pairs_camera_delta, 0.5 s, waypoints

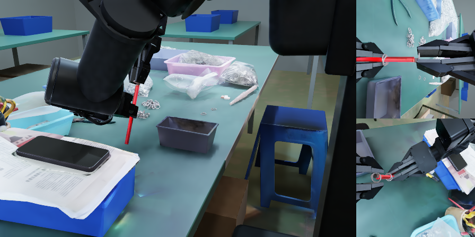R -107 -108 892, -16 98 -14, -69 -1 72, 19. L -121 -17 872, 30 18 94, 94 12 -32, 10. Camera 389, 0 -94 -35

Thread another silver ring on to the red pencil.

R: position x=+0 y=-5 z=+0 rotation rx=+0.0 ry=-0.1 rz=+0.1 grip=-11 | L: position x=+0 y=+2 z=-1 rotation rx=-0.3 ry=-0.1 rz=-0.1 grip=-10
